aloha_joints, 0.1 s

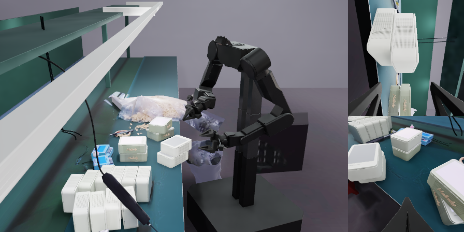R joints -5 26 72 -121 -3 -56 37, 295 -42 142, 86 29 -42, 32 -95 -1, 0. L joints -30 -3 -5 97 90 -23 -6, 279 157 79, 98 -19 0, 0 0 100, 71. Camera 984 1690 840, -32 -88 -34, -94 34 0
[-0.526, -0.047, -0.082, 1.690, 1.574, -0.409, -0.100, 0.71, -0.084, 0.450, 1.248, -2.104, -0.047, -0.971, 0.652, 0.00]

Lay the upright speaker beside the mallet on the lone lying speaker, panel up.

[-0.537, -0.056, -0.076, 1.697, 1.571, -0.405, -0.097, 0.72, -0.084, 0.450, 1.248, -2.104, -0.047, -0.971, 0.652, 0.00]
